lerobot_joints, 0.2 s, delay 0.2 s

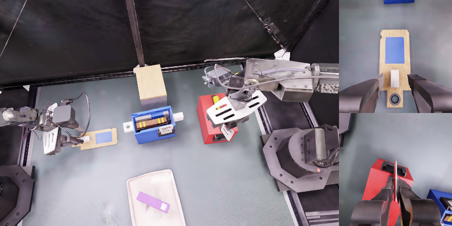R joints -21 -17 31 2 78 50, 85 -234 170, -6 -1 -100, -32 95 1, 3. L joints 47 -13 58 -43 27 78, 162 220 61, 2 -51 -86, -100 -4 0, 33. Camera -122 -38 732, 43 -6 -90, -14 -99 0
{"right_j1.pos": -21.2, "right_j2.pos": -16.7, "right_j3.pos": 30.7, "right_j4.pos": 1.9, "right_j5.pos": 77.8, "right_j6.pos": 49.6, "right_grip.pos": 6, "left_j1.pos": 46.5, "left_j2.pos": -12.9, "left_j3.pos": 57.6, "left_j4.pos": -43.1, "left_j5.pos": 27.1, "left_j6.pos": 77.7, "left_grip.pos": 61}

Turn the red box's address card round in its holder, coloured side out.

{"right_j1.pos": -21.8, "right_j2.pos": -18.0, "right_j3.pos": 31.3, "right_j4.pos": 1.1, "right_j5.pos": 77.7, "right_j6.pos": 101.8, "right_grip.pos": 0, "left_j1.pos": 46.5, "left_j2.pos": -12.9, "left_j3.pos": 57.6, "left_j4.pos": -43.1, "left_j5.pos": 27.1, "left_j6.pos": 77.7, "left_grip.pos": 61}
